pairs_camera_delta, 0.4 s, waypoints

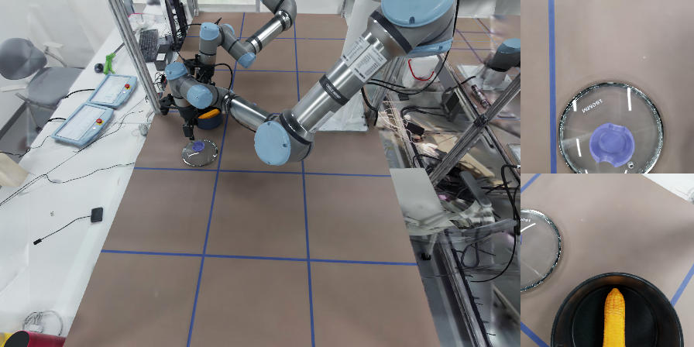R -277 -384 1319, -22 69 69, -55 -67 49, 88. L -294 -184 1198, 2 58 82, 5 -81 58, 87. Camera 1015, -1 -58 -81

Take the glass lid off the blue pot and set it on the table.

R: position x=-1 y=-1 z=+2 rotation rx=+0.2 ry=+0.2 rz=+0.1 grip=-1 | L: position x=-1 y=+2 z=-1 rotation rx=+0.0 ry=-0.1 rz=+0.0 grip=+1
